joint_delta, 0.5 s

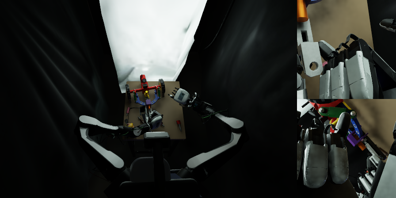R joints -42 -58 78 -37 49 -54, 508 -166 81, -3 50 -87, -52 -75 -41, 65, tips 47 118 64, 48 28 72, 27 74 -2, 39 71 -18, 48 69 -36. L joints 38 -73 38 123 27 24, 397 14 61, 57 15 -81, 19 -98 -4, 20, tips 33 -101 64, 36 -45 71, 25 -74 9, 40 -72 -4, 57 -69 -15. Camera -100 38 1163, 49 -1 -87, 1 -100 1

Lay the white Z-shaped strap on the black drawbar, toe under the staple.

R500500500500500500506t500500500i500501500r500500500l500500500 L502503500493499501480t500500500i500500500
